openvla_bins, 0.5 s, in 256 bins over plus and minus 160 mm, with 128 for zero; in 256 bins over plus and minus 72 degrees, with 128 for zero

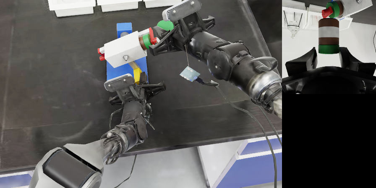R 61 -163 753, -47 -46 75, -86 44 -27, 40. L -7 -48 923, 9 -65 75, -90 27 34, 20. Camera 819, 0 -53 -85

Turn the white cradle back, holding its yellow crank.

128 128 128 128 128 128 0 98 132 129 127 82 157 49
